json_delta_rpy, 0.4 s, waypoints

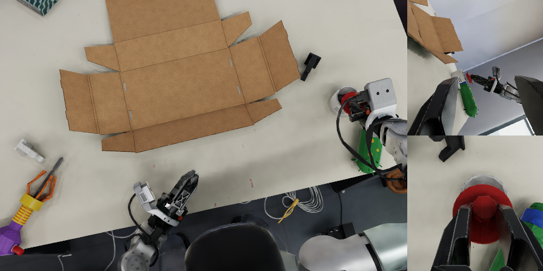R 305 -368 84, 73 0 -69, 1 -100 0, 20. L 227 23 100, 64 -74 21, -36 -5 93, 51. Camera 76 37 933, 27 -6 -96, -23 -97 0

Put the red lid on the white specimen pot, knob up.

{"right": {"position": {"x": 25.2, "y": -2.8, "z": -4.1}, "rotation": {"roll": 0.2, "pitch": 0.0, "yaw": 0.7}, "grip": 0.00}, "left": {"position": {"x": -0.1, "y": 0.0, "z": -0.2}, "grip": 0.65}}
